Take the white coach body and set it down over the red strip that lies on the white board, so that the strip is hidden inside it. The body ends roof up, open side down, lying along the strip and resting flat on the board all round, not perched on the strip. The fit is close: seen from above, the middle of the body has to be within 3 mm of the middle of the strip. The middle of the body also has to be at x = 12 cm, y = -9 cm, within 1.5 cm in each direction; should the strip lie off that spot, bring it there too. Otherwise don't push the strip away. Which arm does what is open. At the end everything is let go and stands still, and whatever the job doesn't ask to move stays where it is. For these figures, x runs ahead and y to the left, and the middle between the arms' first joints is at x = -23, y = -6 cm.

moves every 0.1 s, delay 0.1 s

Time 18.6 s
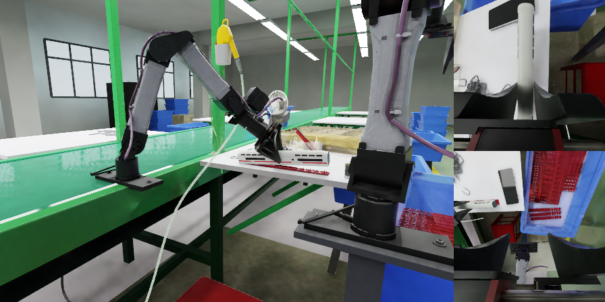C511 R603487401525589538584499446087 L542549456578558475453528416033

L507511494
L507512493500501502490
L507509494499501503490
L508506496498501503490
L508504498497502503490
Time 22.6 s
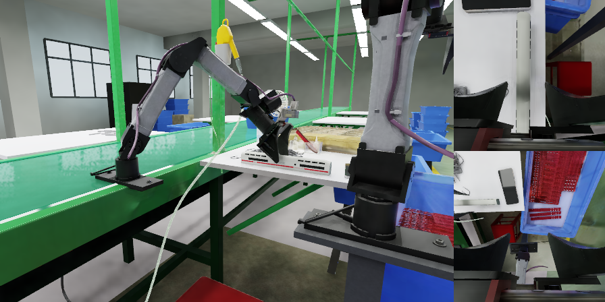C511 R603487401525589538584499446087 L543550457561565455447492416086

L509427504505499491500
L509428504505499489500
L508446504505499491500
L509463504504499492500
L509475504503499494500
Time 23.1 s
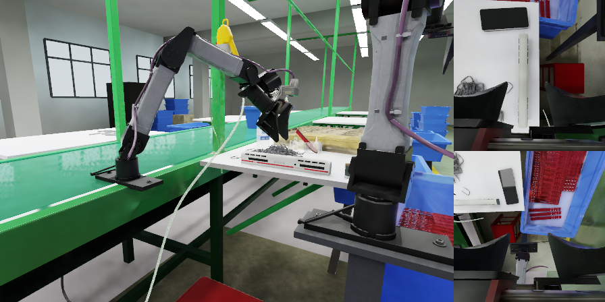C511 R603487401525589538584499446087 L542533456562565456447493416086

L509478504503499494500
L509478504503499494500
L509478504503499494500
L508479503503500495500
L506484502502500496500
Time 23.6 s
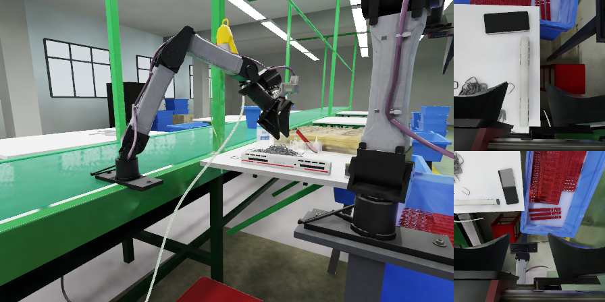C511 R603487401525589538584499446087 L543530457563564456447495415086

L503490501
L500498500
hold
hold
hold
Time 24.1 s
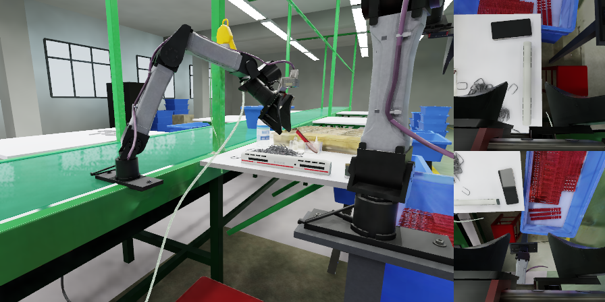C511 R603487401525589538584499446087 L544526458565563457447498415086

hold
hold
hold
hold
hold
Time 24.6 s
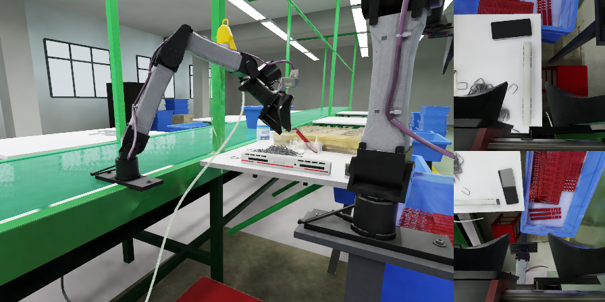C511 R603487401525589538584499446087 L544526458565563457447498415086

hold
hold
hold
hold
hold
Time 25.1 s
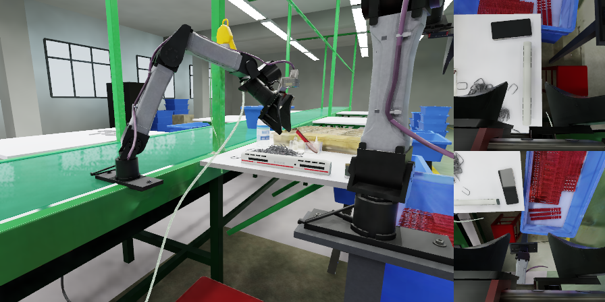C511 R603487401525589538584499446087 L544526458565563457447498415086

done
